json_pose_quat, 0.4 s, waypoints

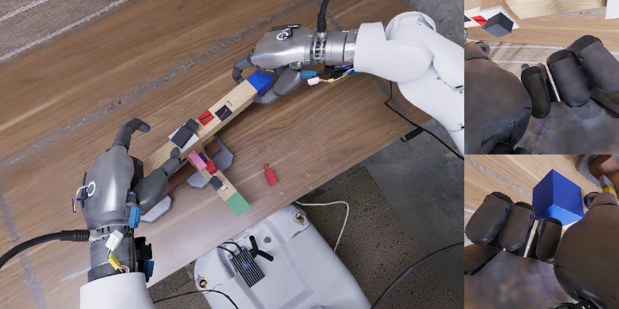R 585 -170 190, -5 52 -86, -99 -11 -1, 34, tips -24 -142 236, -20 -181 236, -4 -138 138, 19 -142 130, 32 -145 124. L 554 40 284, 23 -62 -75, 94 34 1, 52, tips -54 138 231, -52 199 232, -18 138 131, 4 142 127, 22 144 123. Camera 386 2 768, 18 -11 -98, -54 -84 0
{"right": {"position": [0.585, -0.170, 0.190], "rotation": [0.183, -0.719, 0.641, 0.197], "gripper": 0.034, "thumb": [-0.024, -0.142, 0.236], "index": [-0.020, -0.181, 0.236], "middle": [-0.004, -0.138, 0.138], "ring": [0.019, -0.142, 0.130], "little": [0.032, -0.145, 0.124]}, "left": {"position": [0.554, 0.040, 0.284], "rotation": [0.292, 0.537, 0.766, -0.199], "gripper": 0.052, "thumb": [-0.054, 0.138, 0.231], "index": [-0.052, 0.199, 0.232], "middle": [-0.018, 0.138, 0.131], "ring": [0.004, 0.142, 0.127], "little": [0.022, 0.144, 0.123]}}

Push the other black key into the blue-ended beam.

{"right": {"gripper": 0.000, "thumb": [-0.024, -0.142, 0.237]}, "left": {"position": [0.543, 0.036, 0.273], "rotation": [0.286, 0.503, 0.794, -0.186], "gripper": 0.051, "little": [0.022, 0.145, 0.123]}}
